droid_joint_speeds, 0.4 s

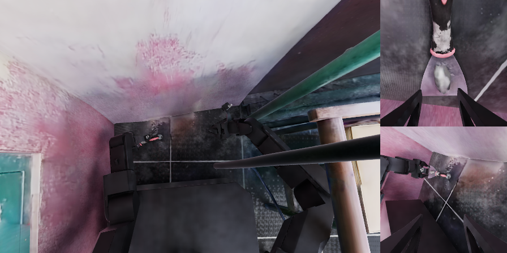R joints -37 43 64 -75 -101 16 47, 428 -155 247, 8 79 -61, 36 -59 -72, 56. L joints 24 -1 8 53 -75 -74 -25, 406 245 50, 2 15 -99, -98 -20 -5, 46. Camera 306 -11 1138, 15 -6 -99, -8 -100 4

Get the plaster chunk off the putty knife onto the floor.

[0.00, 0.00, 0.00, 0.00, 0.00, 0.00, 0.00, 0.44, 0.03, 0.00, -0.02, -0.17, -0.01, 0.12, 0.05, 0.52]
